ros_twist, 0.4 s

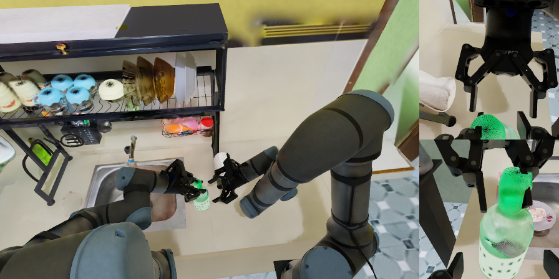R 337 -14 433, -12 81 -57, 99 15 -1, 87. L 334 22 485, 21 -76 -61, -96 -26 0, 40. Camera -124 -4 1261, 67 -2 -74, -6 -100 -3

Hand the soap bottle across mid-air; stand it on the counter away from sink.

right_twist: {linear: {x: -0.005, y: 0.026, z: -0.019}, angular: {x: 0.00, y: 0.00, z: 0.00}}
right_gripper: {position: 0.088}
left_twist: {linear: {x: 0.000, y: 0.000, z: 0.000}, angular: {x: 0.00, y: 0.00, z: 0.00}}
left_gripper: {position: 0.000}
